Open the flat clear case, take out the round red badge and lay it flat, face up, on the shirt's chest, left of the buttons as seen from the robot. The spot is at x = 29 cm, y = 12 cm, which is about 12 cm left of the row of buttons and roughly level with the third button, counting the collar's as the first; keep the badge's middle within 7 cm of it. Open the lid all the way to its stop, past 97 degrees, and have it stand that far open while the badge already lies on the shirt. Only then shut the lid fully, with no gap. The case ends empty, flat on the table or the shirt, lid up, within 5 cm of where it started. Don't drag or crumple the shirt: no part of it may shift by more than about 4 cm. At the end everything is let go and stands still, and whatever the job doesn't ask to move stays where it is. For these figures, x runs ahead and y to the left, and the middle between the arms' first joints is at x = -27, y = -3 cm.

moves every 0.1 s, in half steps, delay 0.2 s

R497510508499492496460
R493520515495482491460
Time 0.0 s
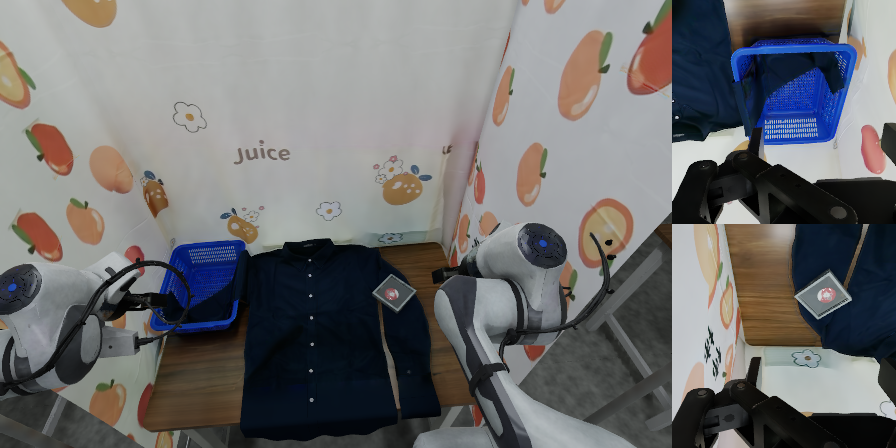C546 R565676373497588547400501492088e561632223 L384677360496588547400500492088e410633212

R487536526495468483460
R484548538492460476460
R482556546492454474463
R482560550490452474473
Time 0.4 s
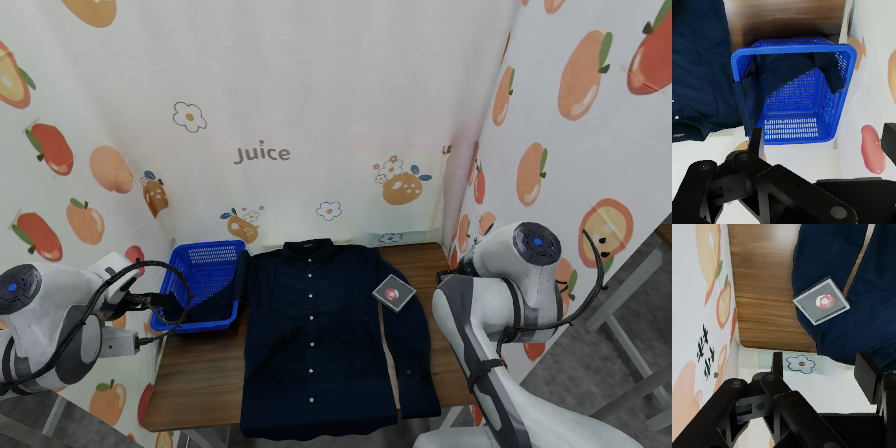C546 R564679374497589545402506483053e562630225 L384677360496588547400500492088e410633212

R483560550490450474482
R483558550491450472500
R483554550491450472500
R483550550491450472500
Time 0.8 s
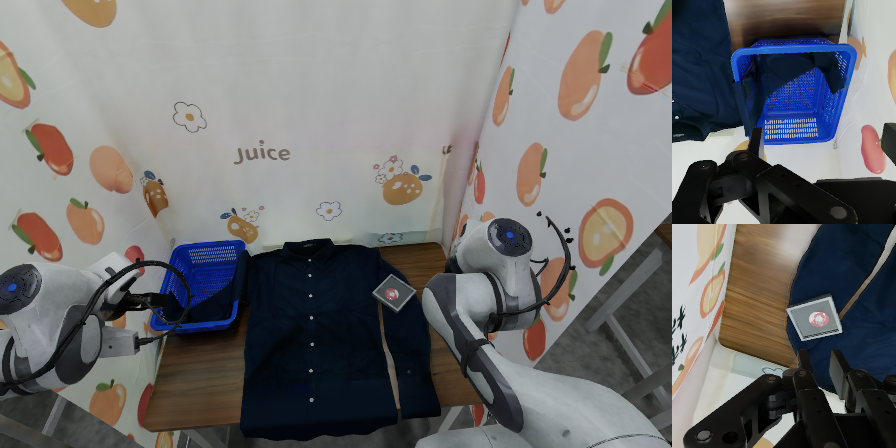C546 R562689380499592540410517460021e566622234 L384677360496588547400500492088e410633212

R485548552491450472500
R485548552491450472500
R487550555491450472500
R485552554491450472500
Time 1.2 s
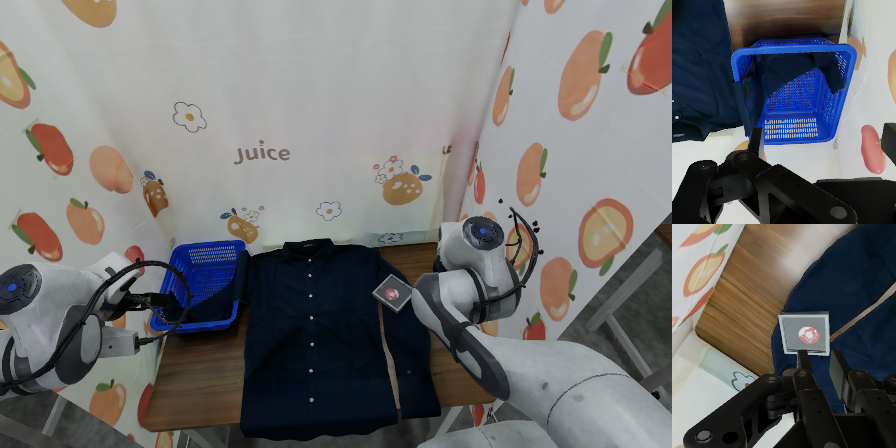C546 R559698385502594535426525438021e568615245 L384677360496588547400500492088e410633212

R485552552491450472500
R485554552491450472500
R487554553491450472500
R487554553491450472500
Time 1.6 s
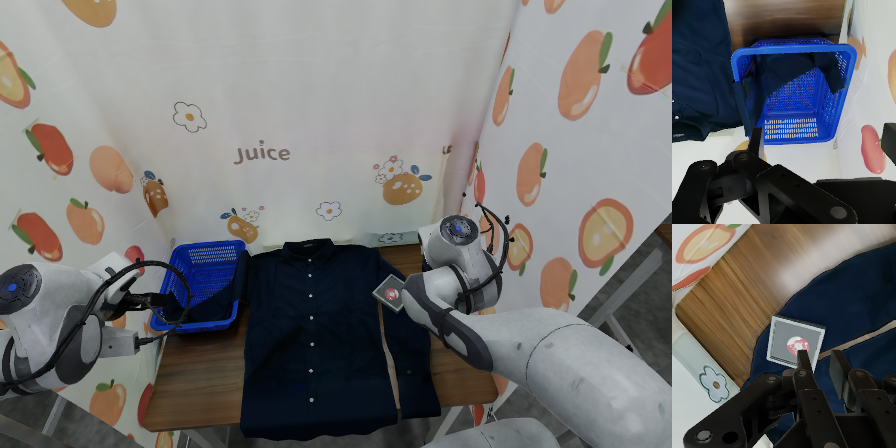C546 R556707390507595532448530420021e568610258 L384677360496588547400500492088e410633212

R487554553491450472500
R485556552491450472500
R485556550492450472500
R485558550492448472500
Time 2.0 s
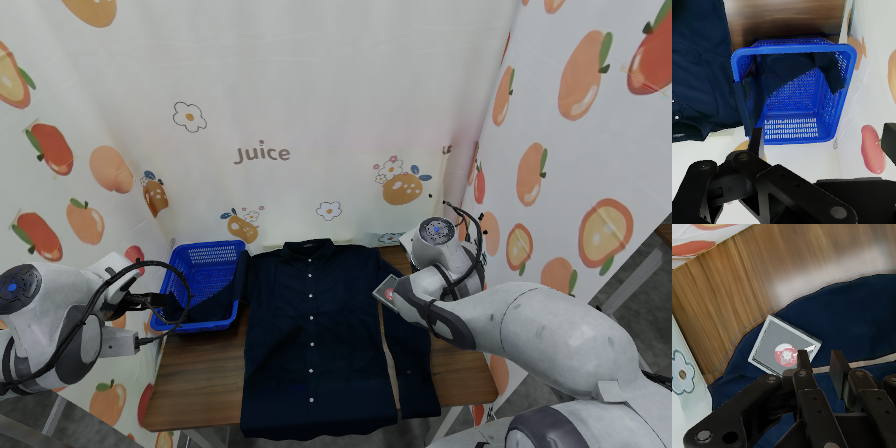C546 R554716395513595529474531409021e566606271 L384677360496588547400500492088e410633212

R486558548491448472500
R486558546491450472500
R484558546491450472500
R482560546492450472500
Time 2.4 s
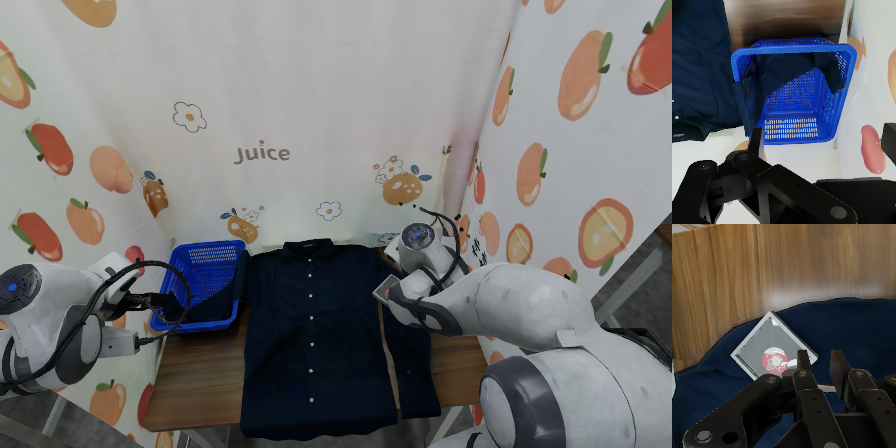C546 R553725400518594528502528404021e562605283 L384677360496588547400500492088e410633212

R483562544491448472500
R483564544490448474500
R485564542490448474500
R485564540492450474500
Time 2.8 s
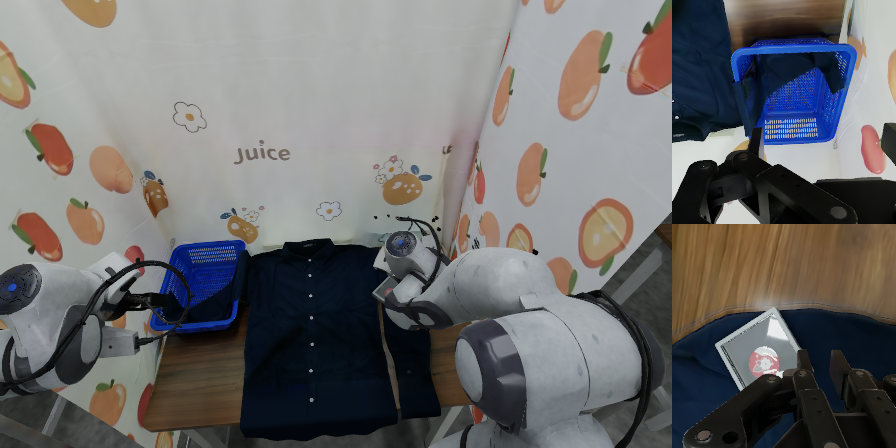C546 R551734404524593529530521407021e559606295 L384677360496588547400500492088e410633212

R486564536492450474500
R486560532492454476500
R487546528493464481500
R490538525496472485500
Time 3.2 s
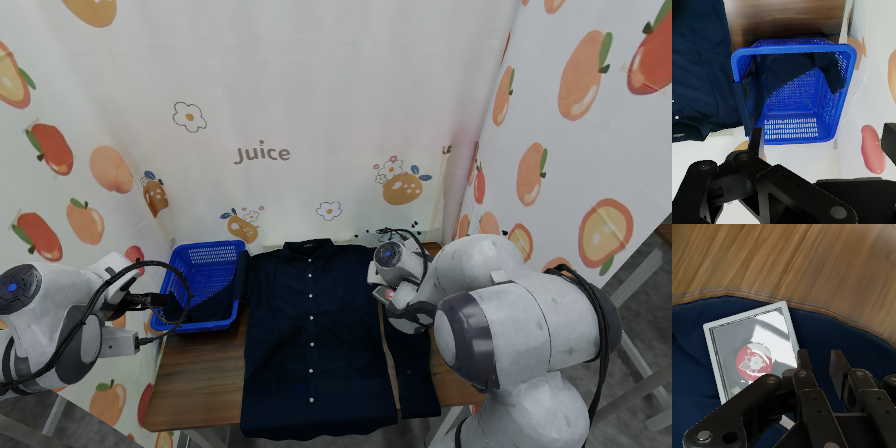C546 R550744408529591531554511416021e555608307 L384677360496588547400500492088e410633212

R490530521498478489500
R491524517499482492500
R491520515499486494500
R493518515501488494500
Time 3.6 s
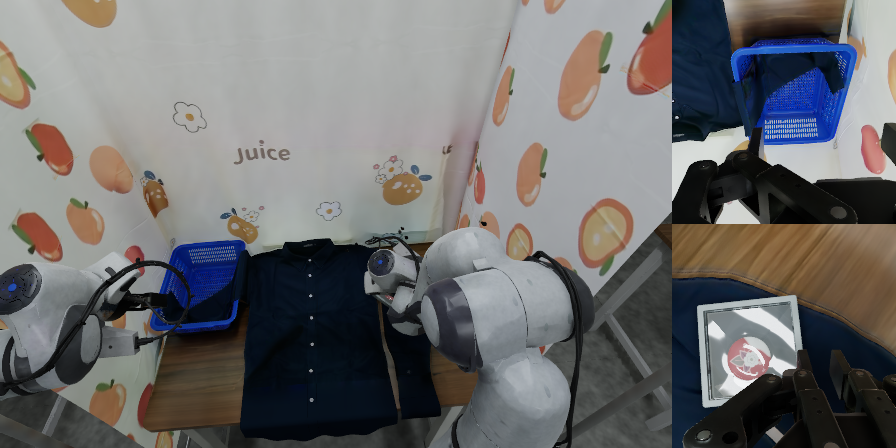C546 R549751410532589532566504425021e553611314 L384677360496588547400500493088e410633212

R493516515501488496500
R494518513501490496500
R494518513501492496500
R494512511502494498500
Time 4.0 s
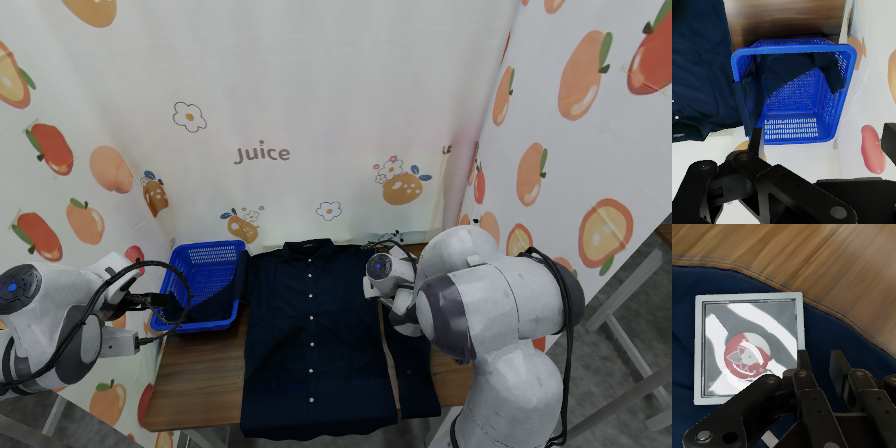C546 R549754410533589533570500429021e552612317 L384677360496588547400500493088e410633212

R494506511
R494500511
R496498510
R496496510
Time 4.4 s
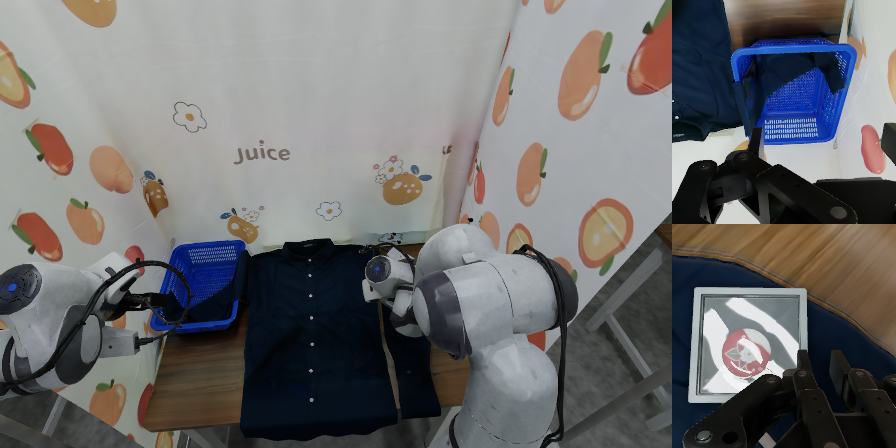C546 R549756411533589533572499431021e551613319 L384677360496588547400500492088e410633212

R497498508
R497500506
hold
hold
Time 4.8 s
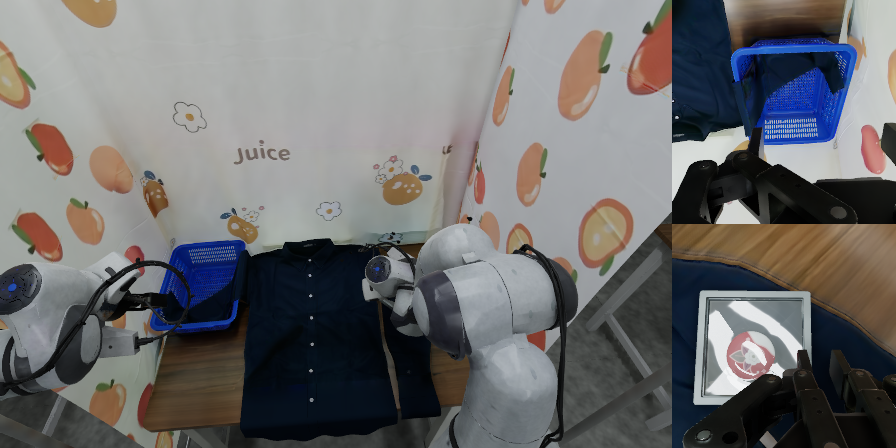C546 R549756412532588534573500431021e551613319 L384677360496588547400500492088e410633212

hold
hold
hold
hold
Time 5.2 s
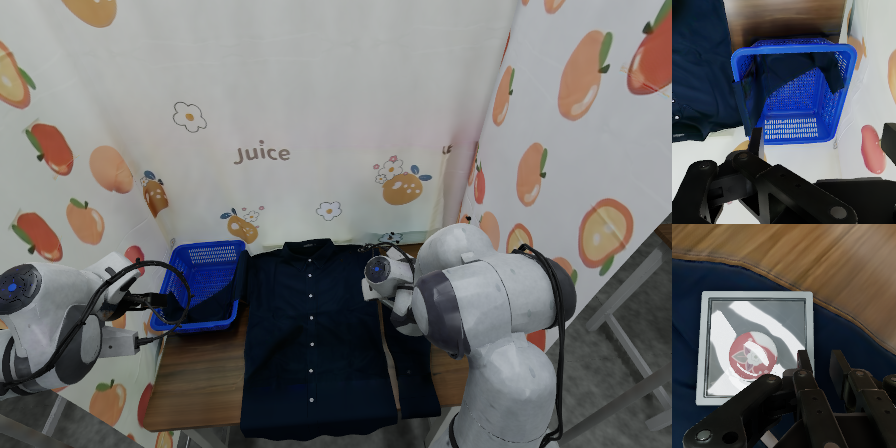C546 R548756412532588534573500431021e551613319 L384677360496588547400500492088e410633212

hold
R500506498
R498512498
R498522498
R498530498
R498528500
R498526502
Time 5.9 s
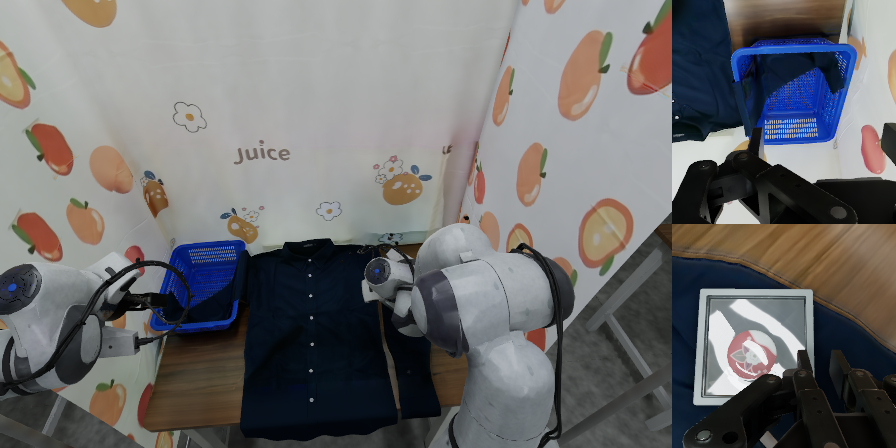C546 R548758412532588535573500431021e551614320 L384677360496588547400500492088e410633212

R499522504
R499520504
R500518502
R500516502
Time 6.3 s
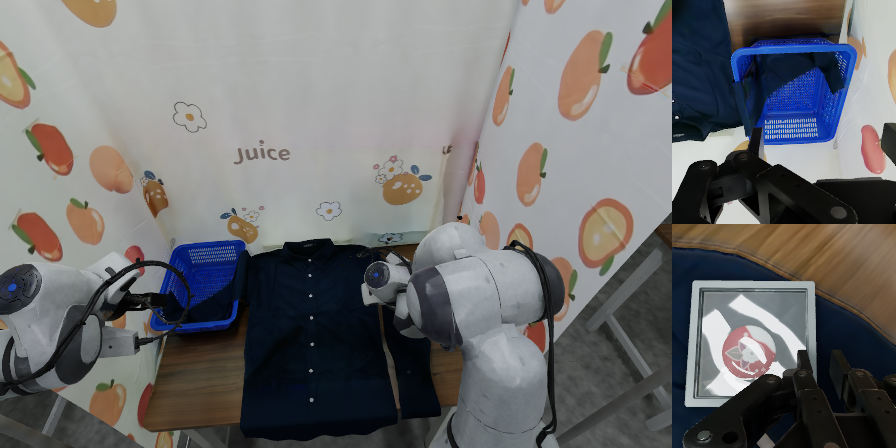C546 R548761411532588534573500431021e550616323 L384677360496588547400500492088e410633212

R498516502
R498510502
R498506502
hold
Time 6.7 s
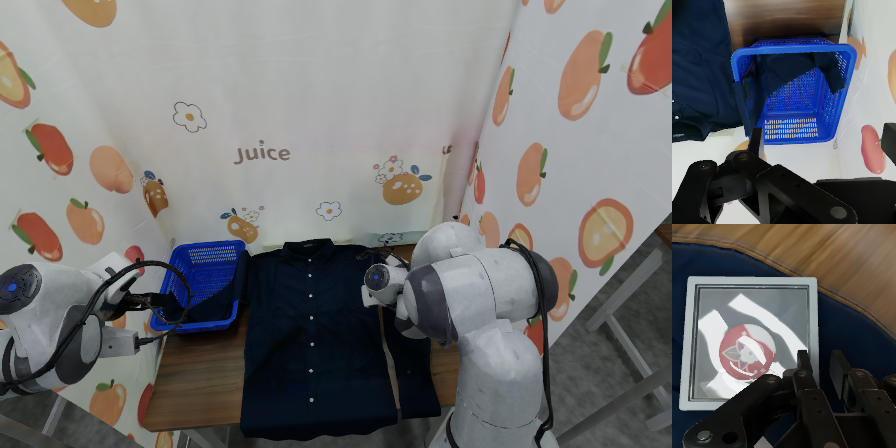C546 R548764412532588534573500431021e549617325 L384677360496588547400500492088e410633212

hold
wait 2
R500502498500500500479
R500502498500500500479
R500502498500500500479
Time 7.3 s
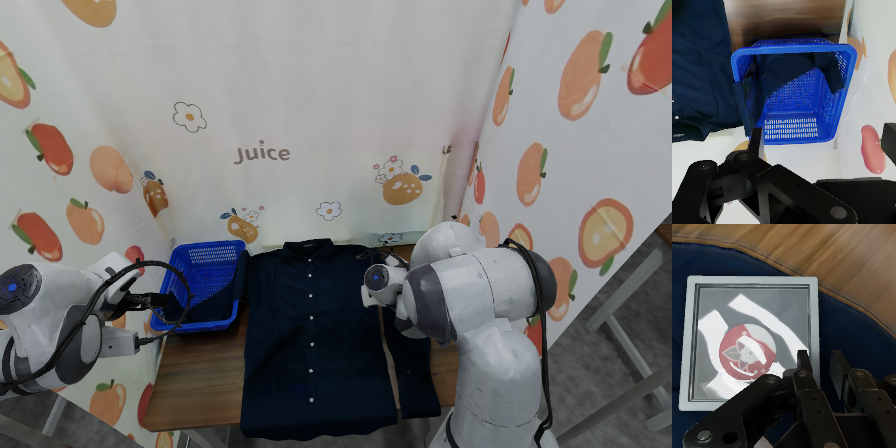C546 R548764412532588535573500431021e549617326 L384677360496588547400500492088e410633212

R502502498498500500493
R502502498498500500493
R502502498498500500493
hold
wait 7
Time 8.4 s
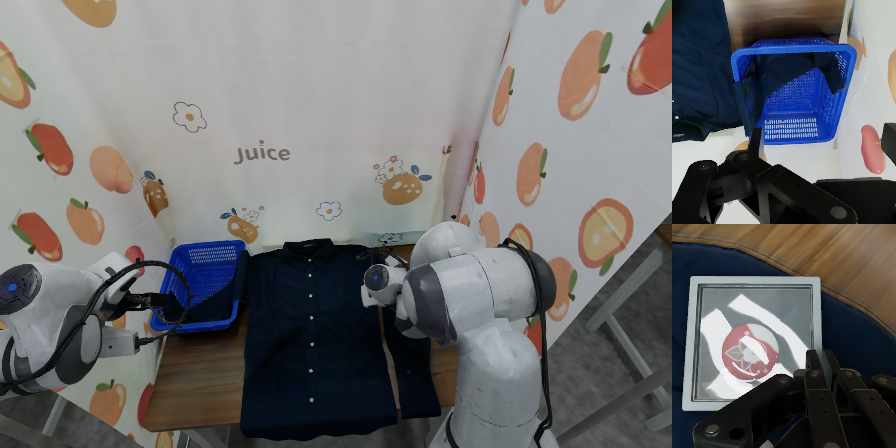C546 R548764412532588535573501431007e549617326 L384677360496588547400500492088e410633212

R500494498
R500486500
R500478498
R500470498
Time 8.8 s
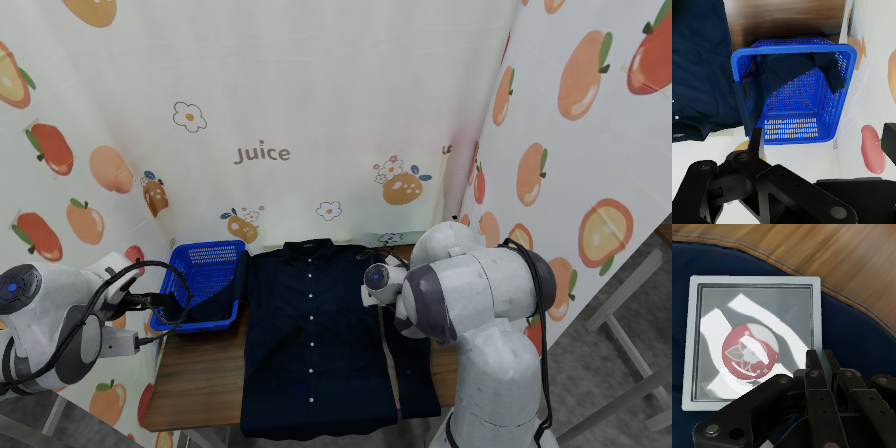C546 R548764412532588534573500431007e549617326 L384677360496588547400500492088e410633212

R500464500500500500493
R502458500497500504493
R502454500495500507493
R502452500492500513493
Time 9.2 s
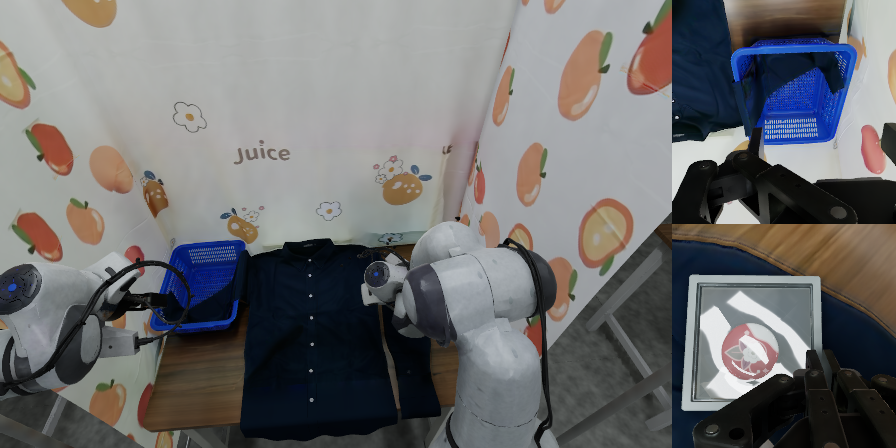C546 R548764412532589532573499431007e549617326 L384677360496588547400500492088e410633212

R500450500487500518493
R496448499484500522493
R494446499479498527493
R494444499475498528493
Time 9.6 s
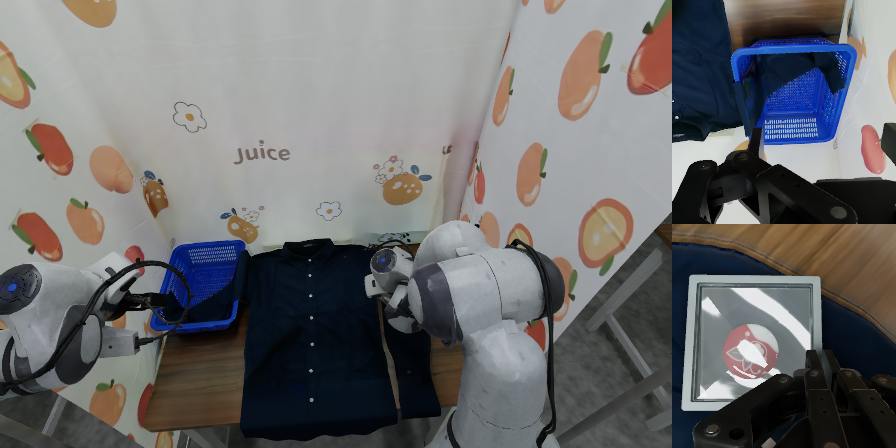C546 R548762413526594524572498431007e551616325 L384677360496588547400500492088e410633212

R496442501473498530493
R493444503471498530493
R493446507471498530493
R492450511471498530493
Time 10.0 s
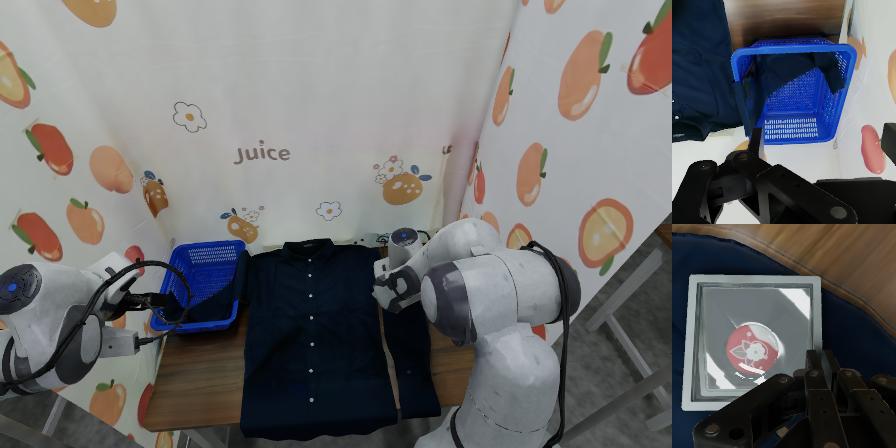C546 R548758413509599510572500431007e556615323 L384677360496588547400500492088e410633212

R493456517469498529493
R494466521468500531493
R496476526469500529493
R497482528471500528493
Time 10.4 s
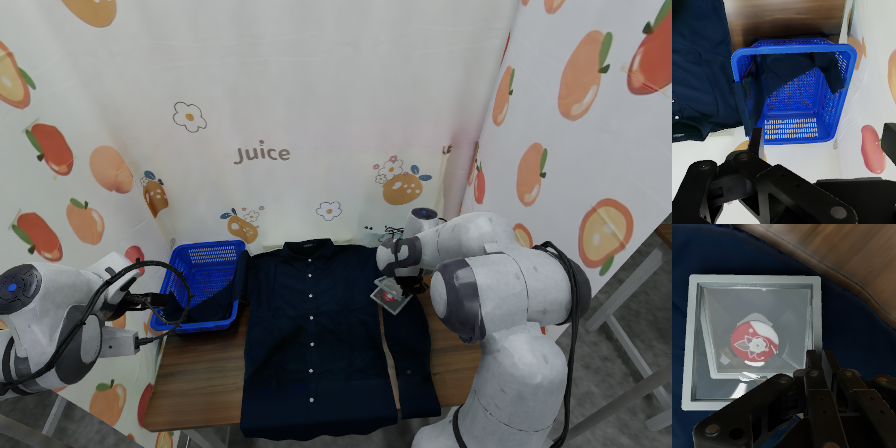C546 R548753413493599493572500431007e559616325 L384677360496588547400500492088e410633212

R500486526476500522493
R498486526481500519493
R497484520487500514493
R495482515490500511493
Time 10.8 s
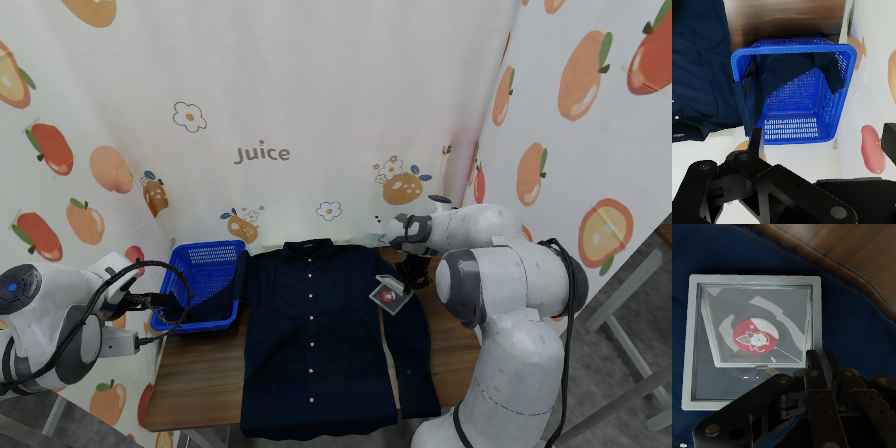C546 R549752415480595478572500431007e563620331 L384677360496588547400500492088e410633212

R494480511495500505493
R493482507
R493482505
R493482503
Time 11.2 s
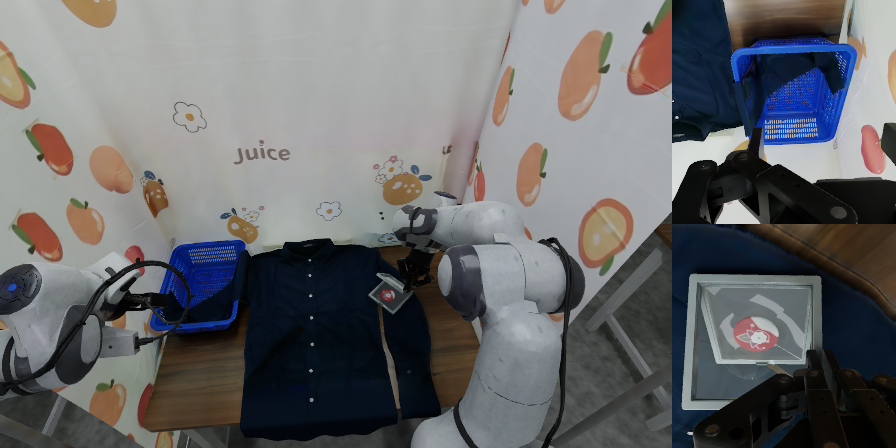C546 R550752417475593474572500431007e565623335 L384677360496588547400500492088e410633212

R495484503
R500486502
R504490501
R504494499
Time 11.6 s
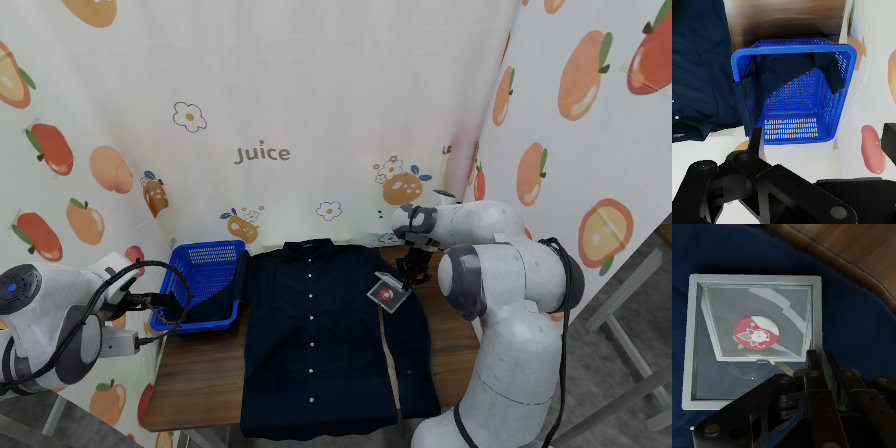C546 R548751417474593474573501431007e566624335 L384677360496588547400500492088e410633212

R503496496
R501498496
R501498496
R501498496
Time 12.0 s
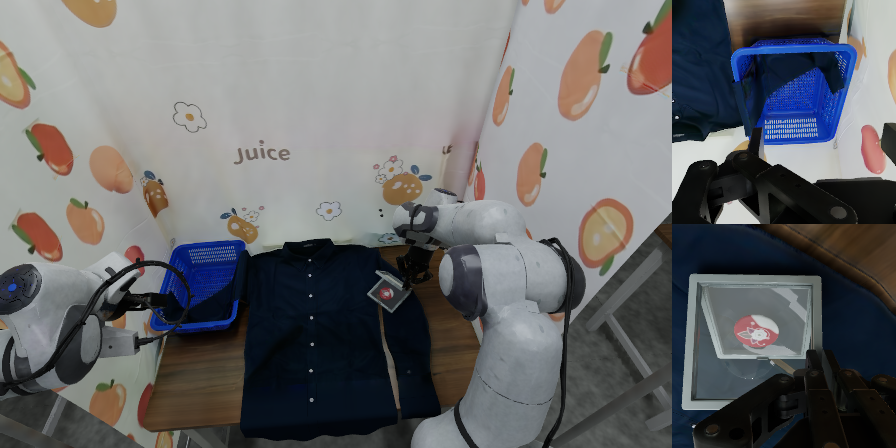C546 R549750418474593473572501431007e566624335 L384677360496588547400500492088e410633212

R503498496
R503498496
R503498496
R503498496
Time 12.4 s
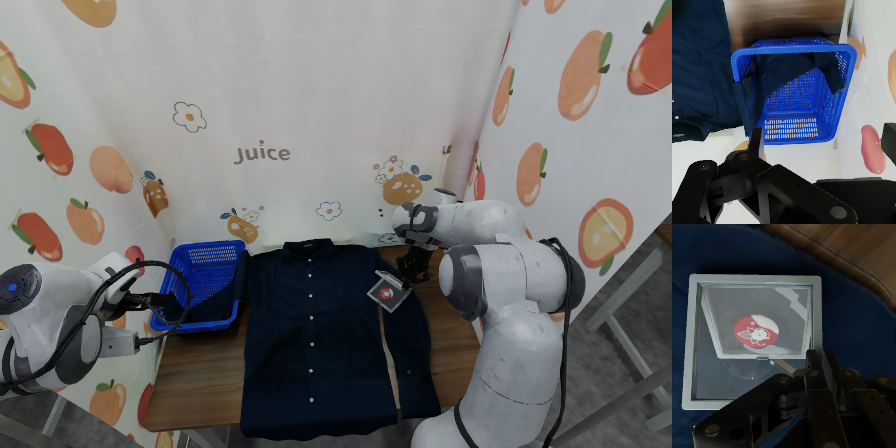C546 R549750418474593473572501431007e566624335 L384677360496588547400500492088e410633212

R503498496
R503498496
R503500496
R503500496
R503502496
R501502496
hold
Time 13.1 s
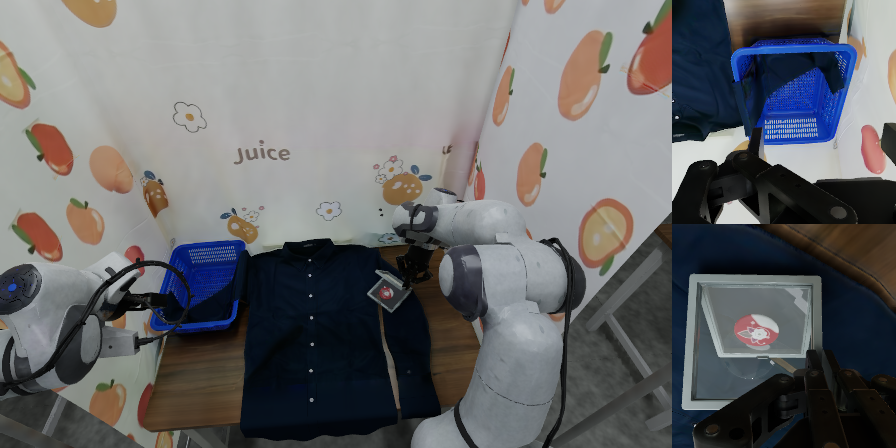C546 R549750418474593474572501431007e566623335 L384677360496588547400500492088e410633212

hold
hold
hold
hold
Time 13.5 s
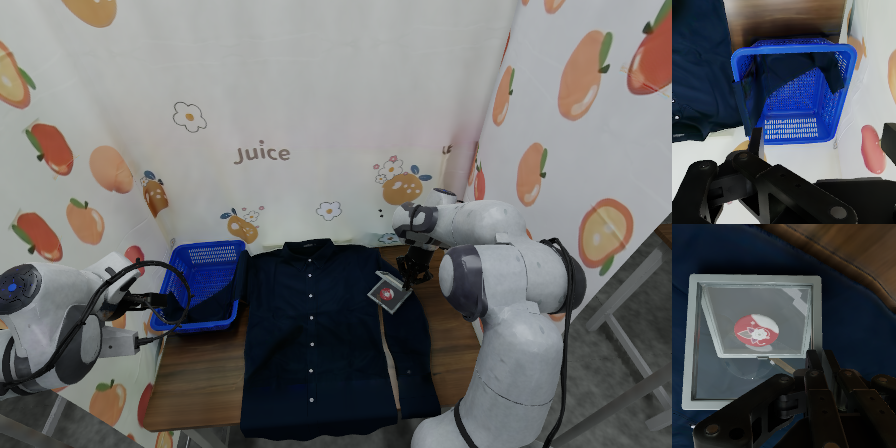C546 R549750417474593473572500431007e566623335 L384677360496588547400500492088e410633212

R500500502500500500540
R500500502500500500540
R500500502500500500540
R500500502500500500540
R500502502500500500540
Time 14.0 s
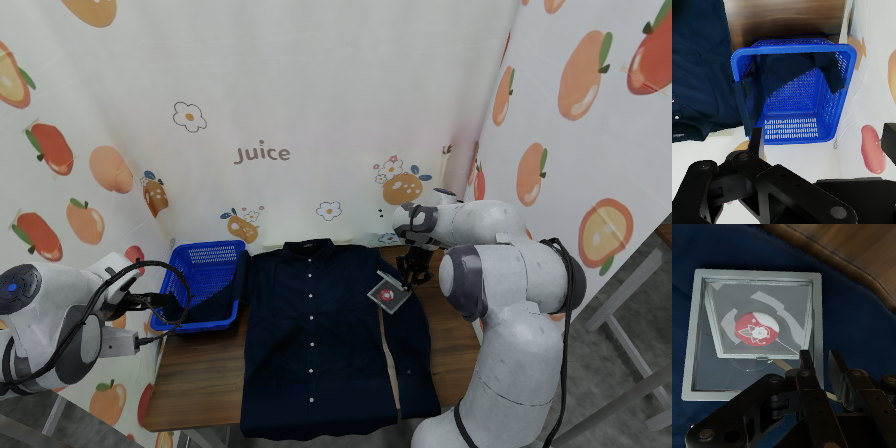C546 R549750417474593473572500431023e566623335 L384677360496588547400500492088e410633212

R500502502500500500540
R502502502500500500534
R502502502500500500522
R502502502500500500510
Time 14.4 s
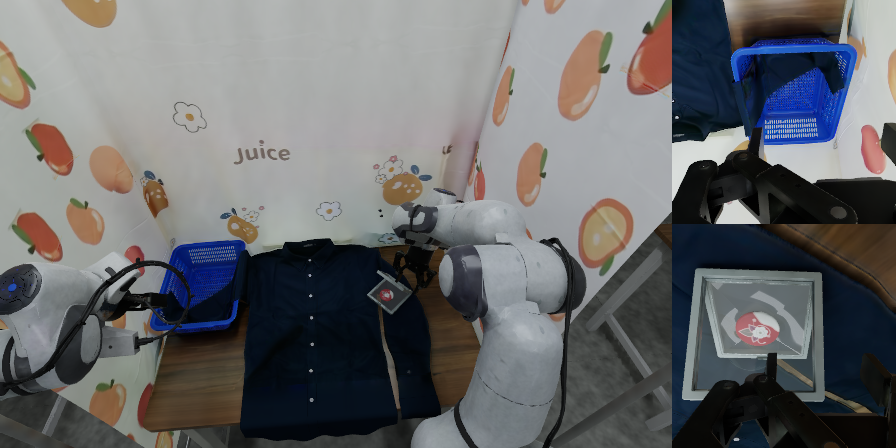C546 R549750417474593473572500431072e566623335 L384677360496588547400500492088e410633212

hold
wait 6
R502502502507500493500
R502502502514502488500
R500500500524502478500
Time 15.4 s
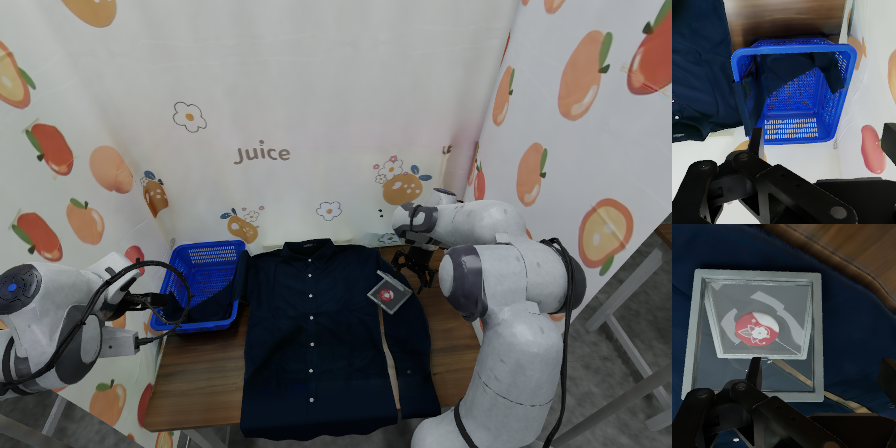C546 R549750417475593473572500431088e565623334 L384677360496588547400500492088e410633212

R499496492531502471500
R500490486536500466500
R501484480537500464500
R506482479537500464500
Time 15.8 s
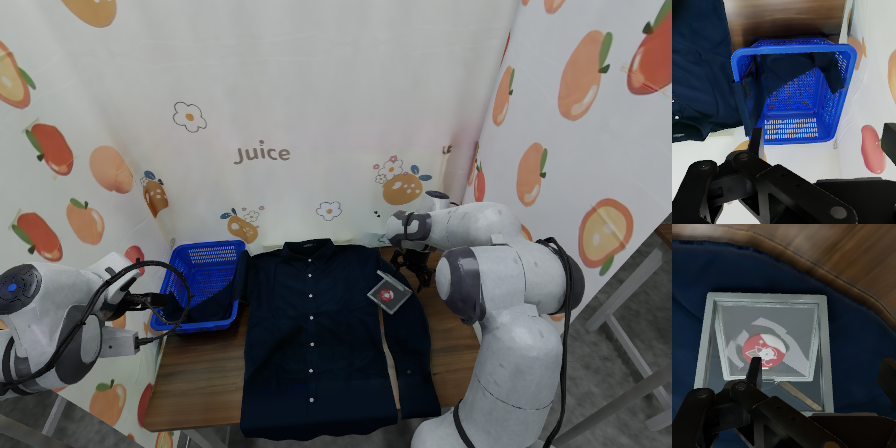C546 R550752421485598485572500430088e563621332 L384677360496588547400500492088e410633212

R508484479536500466500
R508488479538500466500
R506492479538500468500
R500496476535500471500
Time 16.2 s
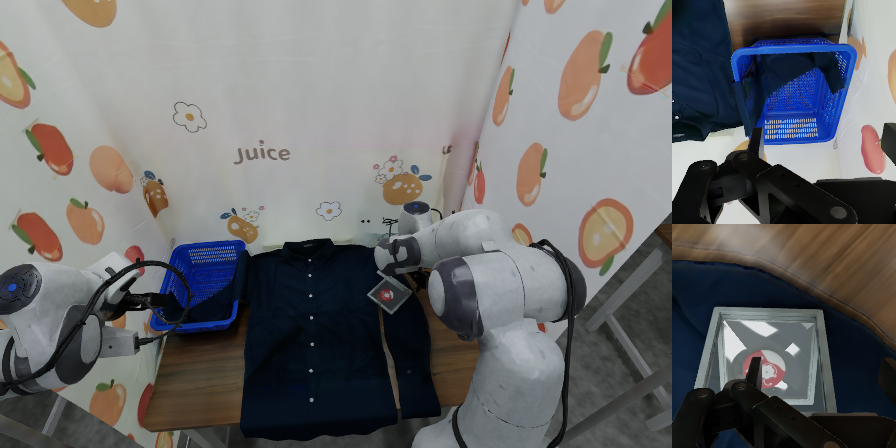C546 R550750421505600504572499431088e558616325 L384677360496588547400500492088e410633212

R496498475531500475500
R494498475524500480500
R493498479521502483500
R497496483514500488500
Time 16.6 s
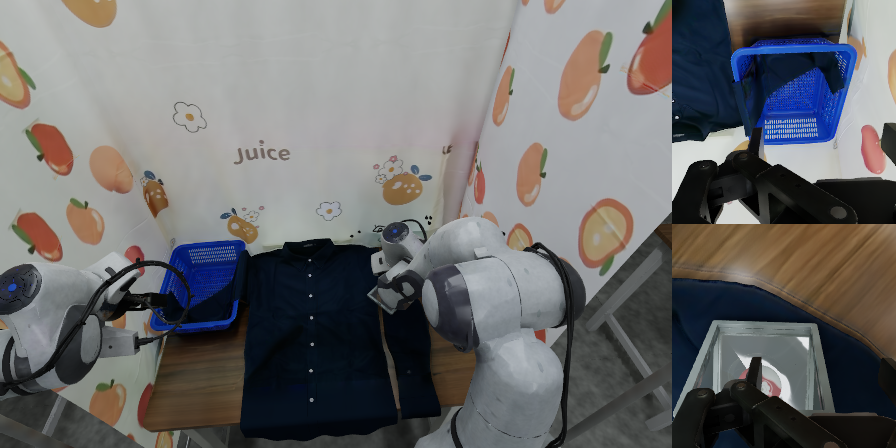C546 R551751420523595522572499431088e555614321 L384677360496588547400500492088e410633212

R498496486511500494500
R500494488507500497500
R502492488
R502492488
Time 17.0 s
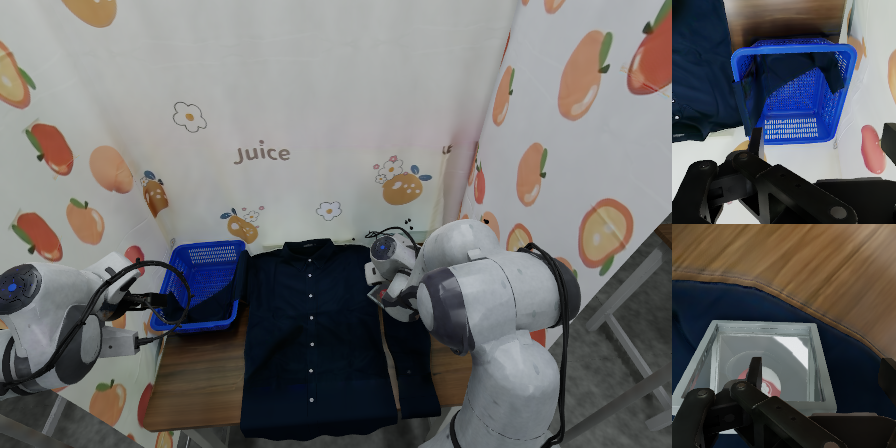C546 R550752419529591529572499431088e553614320 L384677360496588547400500492088e410633212

R502492488
R502492488
R502492488
R499494492
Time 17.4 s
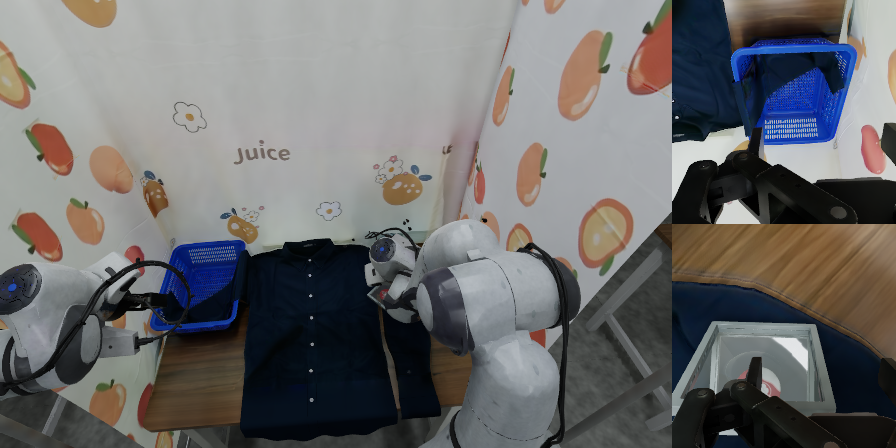C546 R550752418530591530572500431088e553614320 L384677360496588547400500492088e410633212

R499496494
hold
hold
hold
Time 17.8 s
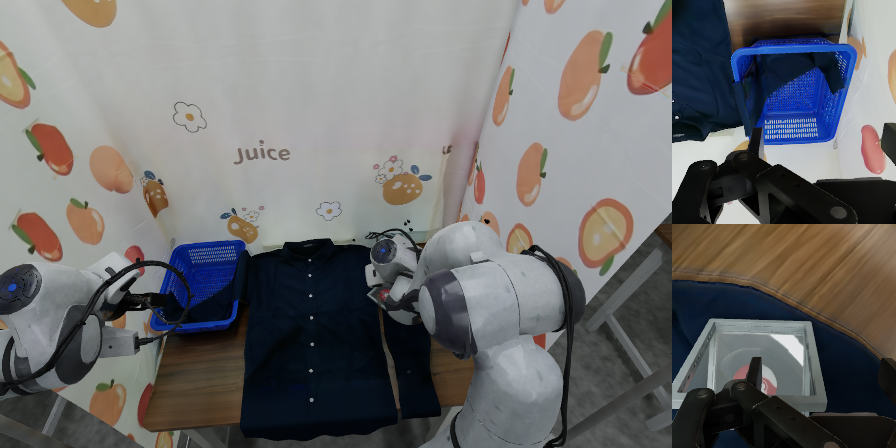C546 R550751417529591531572500431088e553613318 L384677360496588547400500492088e410633212

R501502504
R501502504
R499502504
R499502504
R499502504
R499502504
R499502504
R499502504
R499502504
R499502504
R499502504
R499502504
R499502504
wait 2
R500504502
R500504500
R500504500498500500460 L523508510498502500475
R500502500498500500460 L545518520496506501475
R500500500500500500460 L572526532494508501476
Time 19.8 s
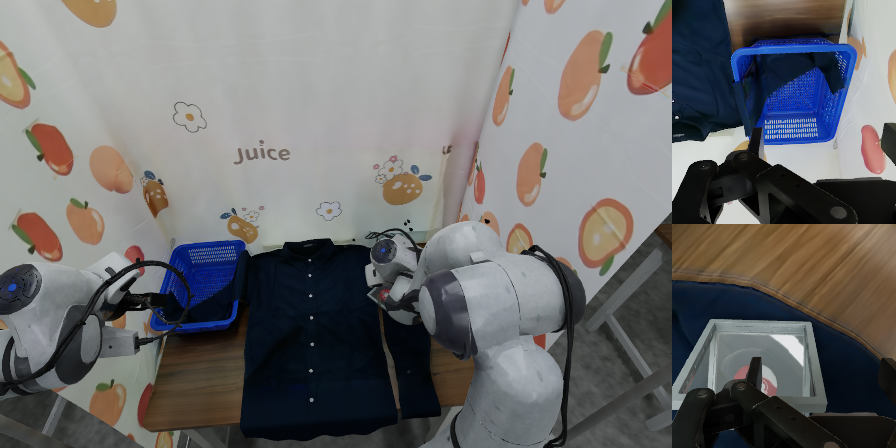C546 R550751417529591531572500431088e553613318 L384677360496588547400500493088e410633213

R500500500500500500460 L590532542492510501493
R500500498500500500460 L598534547492510499500
R500500498500500500460 L597536549490508496500
R500500498500500500462 L595534548490508496500
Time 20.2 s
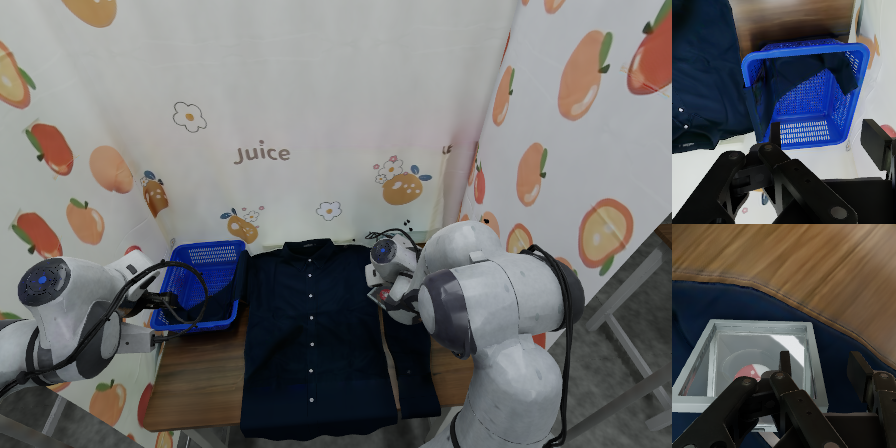C546 R550751417529591531572500431043e553613319 L392680363496590544400496497063e408630215

R500500498500500500477 L593532548490508496500
R500500498500500500491 L595526550490508496500
R500500498500500500493 L597524551490508496500
R500500498500500500493 L597524551490508496500
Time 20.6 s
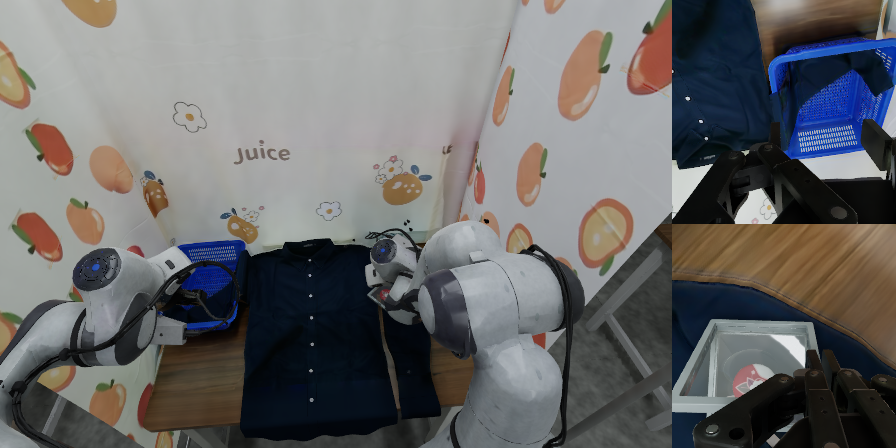C546 R550751417529591531572500431007e553613319 L405686368497591541400495503064e406623222

R500500498500500500493 L599526551490508496500
L599526551490508496500
L599526551488508496500
R500494498 L599528551488508496500
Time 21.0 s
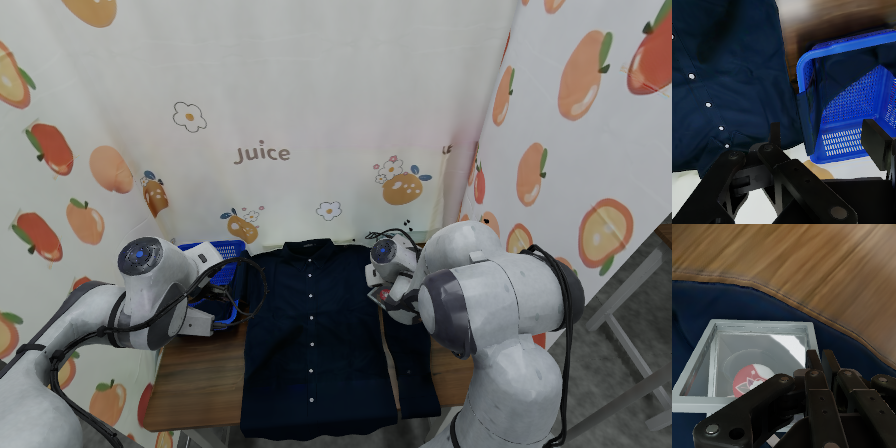C546 R550751417529591531572500431007e553613319 L417691374498593537401494509064e405617232

R500488498 L601528551488508496500
R500482498 L599528551489506494500
R500478498500500502493 L601530551489506494500
R502472500497500504493 L601530549489506494500
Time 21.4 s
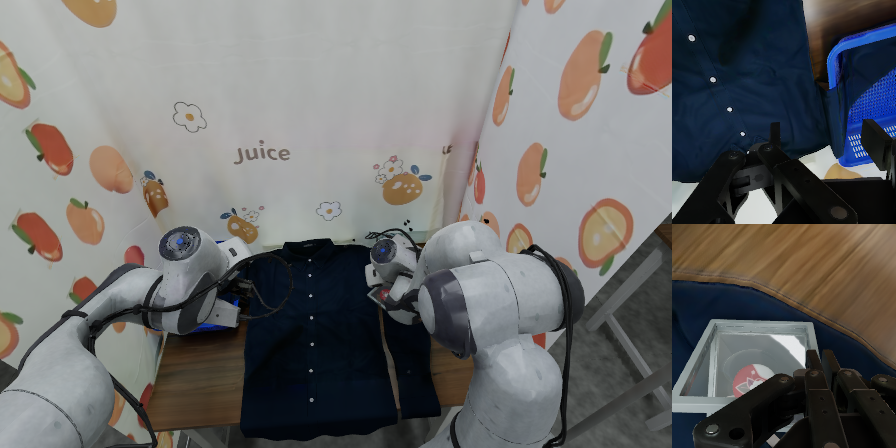C546 R550751417529591531572500431007e553613319 L430696380498594533401493515064e407611244

R504468501495500505493 L599530549490506496500
R506468503492500509493 L601532549490506496500
R508470503490500511493 L601532549490508496500
R510474502490500511493 L597532549490508498500
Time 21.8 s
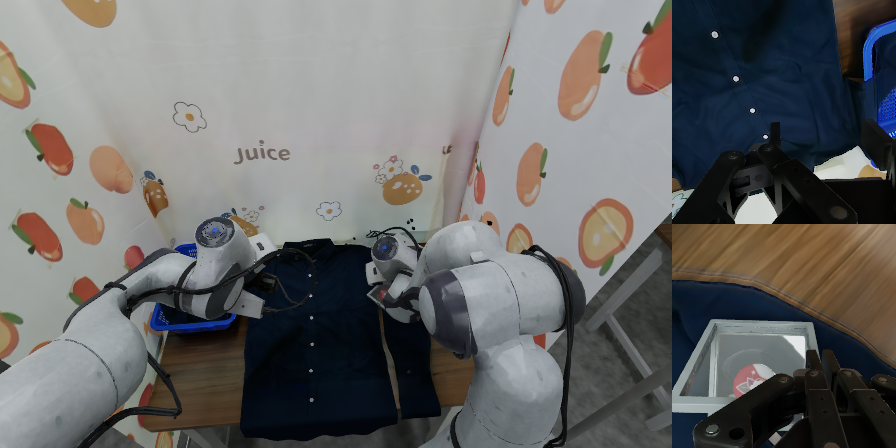C546 R550750418528592529572500431007e553613318 L442701385500596529402494520064e409607257

R510476504488500512493 L597532551490508498500
R510478504485500516493 L595532552490506500500
R507478505483500517493 L593532552490506500500
R507478507481500519493 L590534554491508503500
